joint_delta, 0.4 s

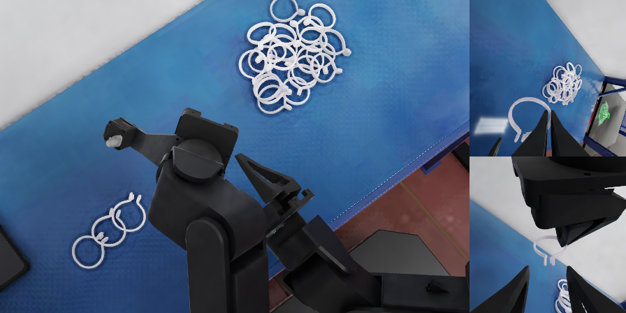R joints 3 -2 49 -80 45 -43 21, 479 33 118, 100 7 3, 4 -79 61, 40. L joints 17 -4 -29 107 46 65 -63, 535 30 146, 45 -48 -75, 36 -67 65, 3. Torso joints 40. Base. Camera 328 142 885, 21 -15 -97, -59 -80 0

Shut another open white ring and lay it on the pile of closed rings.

R473500515508482494508501 L500500500500500500500497 B500500500
